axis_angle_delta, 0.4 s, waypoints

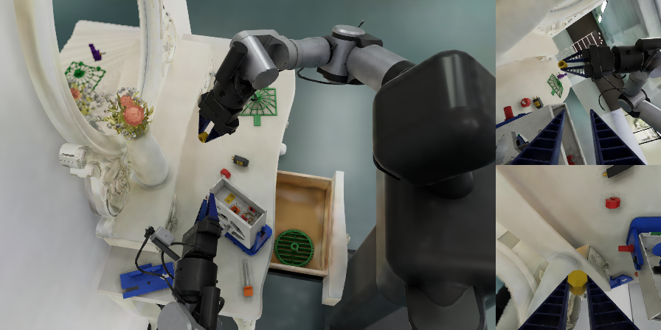R 480 -246 217, 40 14 -91, -77 59 -25, 23. L 430 -43 262, 11 -99 -5, -48 -10 87, 36. Camera 280 334 1124, 7 -49 -87, -99 -14 0

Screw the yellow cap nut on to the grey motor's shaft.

right position: -1.8 6.4 6.9; rotation: -0.18 -0.24 0.95 26.2; gripper: 0.0
left position: 1.8 -4.4 5.2; rotation: -0.53 0.77 -0.36 4.0; gripper: 3.6
